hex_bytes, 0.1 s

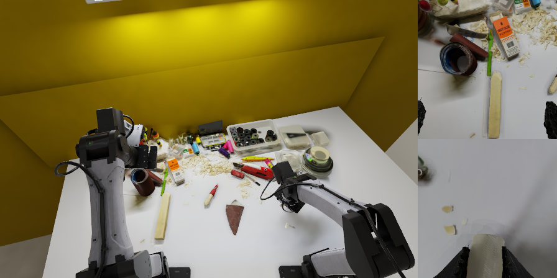R 295 820 383, 26 93 26, 68 2 -74, 27. L -234 548 400, 0 87 49, 100 0 0, 94. Camera 855, -2 75 66, 100 3 0

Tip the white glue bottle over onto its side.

7FB8018038128D07D0C56800800800800800800000
